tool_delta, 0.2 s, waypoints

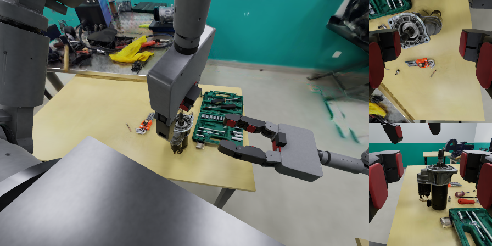R 145 458 342, -95 -3 31, 31 1 95, 106. L -30 400 349, -12 96 25, -52 15 -84, 106. Base. Head 29 50. Camera 674, 0 76 64, 100 0 0

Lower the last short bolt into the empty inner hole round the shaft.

R501500500500500500499 L496503499 B500500500 E500500
